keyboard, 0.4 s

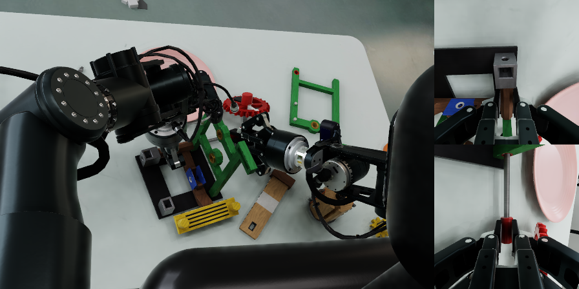R 270 830 479, -50 68 54, -27 -71 65, 15. L 127 825 425, 21 97 13, -39 -4 92, 19. Camera 857, 23 85 47, 96 -27 0

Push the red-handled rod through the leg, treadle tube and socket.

R> a6 s2 x15 L> x15
